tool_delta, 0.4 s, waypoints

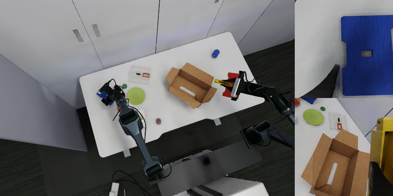R 385 1019 375, -69 58 43, 23 -38 89, 17. L -253 1387 426, -40 86 32, 63 0 78, 96. Camera 1455, 0 96 28, 100 0 0

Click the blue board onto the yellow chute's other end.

R465489509493490464483 L500500500500500500501
